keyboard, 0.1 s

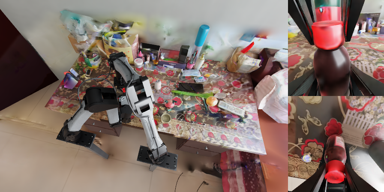R -121 704 491, 2 100 -3, 99 -1 10, 28. L -119 765 490, -8 6 100, 100 0 8, 42. Camera 809, 0 85 53, 100 0 0

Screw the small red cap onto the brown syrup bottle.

R> d1 f4 s1 z16 L> r1 s1 l1 x42
